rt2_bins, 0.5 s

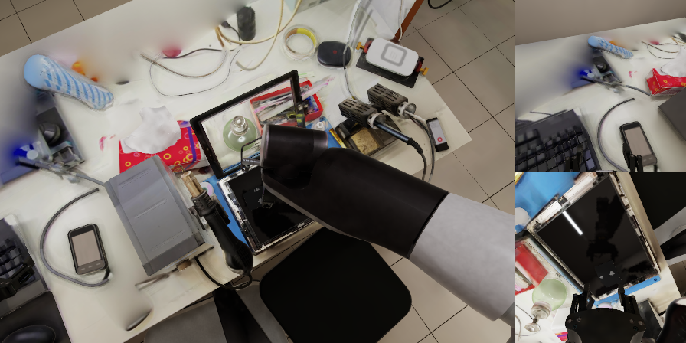R 439 -283 84, 1 6 -100, -91 41 1, 52. L 442 227 111, 64 -17 -75, -20 -98 5, 69. Camera 325 -200 756, 22 -11 -97, -32 -95 3

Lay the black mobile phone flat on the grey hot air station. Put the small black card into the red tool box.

0 127 132 126 126 128 166 69 124 112 121 129 133 134 0
